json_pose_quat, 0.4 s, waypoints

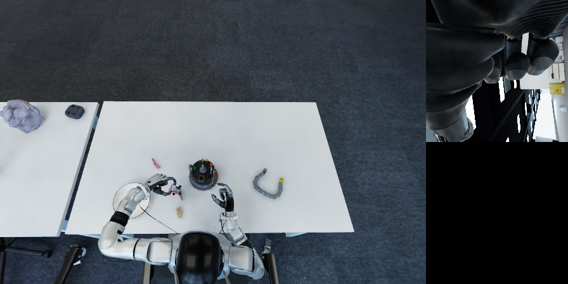R 243 -35 238, 14 73 67, 86 -42 28, 42, tips -38 68 132, -37 123 130, -32 75 77, -47 78 73, -57 81 60. L 259 170 158, -19 -71 -67, 93 -34 10, 51, tips 10 66 135, 8 131 131, 14 81 76, 29 84 75, 42 84 66. Camera -6 -28 1121, 48 2 -88, 8 -100 2
{"right": {"position": [0.243, -0.035, 0.238], "rotation": [0.438, -0.255, -0.312, -0.804], "gripper": 0.042, "thumb": [-0.038, 0.068, 0.132], "index": [-0.037, 0.123, 0.130], "middle": [-0.032, 0.075, 0.077], "ring": [-0.047, 0.078, 0.073], "little": [-0.057, 0.081, 0.060]}, "left": {"position": [0.259, 0.170, 0.158], "rotation": [0.268, 0.762, 0.506, -0.301], "gripper": 0.051, "thumb": [0.010, 0.066, 0.135], "index": [0.008, 0.131, 0.131], "middle": [0.014, 0.081, 0.076], "ring": [0.029, 0.084, 0.075], "little": [0.042, 0.084, 0.066]}}

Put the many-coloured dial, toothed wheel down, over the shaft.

{"right": {"position": [0.240, -0.024, 0.233], "rotation": [0.447, -0.252, -0.308, -0.801], "gripper": 0.046}, "left": {"position": [0.263, 0.073, 0.202], "rotation": [0.412, 0.692, 0.351, -0.477], "gripper": 0.004}}
